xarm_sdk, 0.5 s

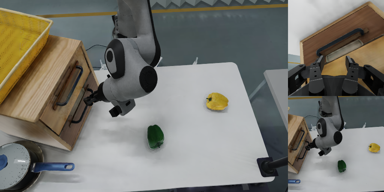R 496 -280 198, -41 -57 -71, 53 -78 32, 45. Camera 915 -188 884, -46 13 -88, 30 95 -2
arm.set_servo_cartesian([496.0, -280.3, 198.0, 155.7, 38.9, 18.3])
arm.set_gripper_position(446)

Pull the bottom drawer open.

arm.set_servo_cartesian([499.9, -272.1, 156.6, 119.4, 18.4, -23.6])
arm.set_gripper_position(450)
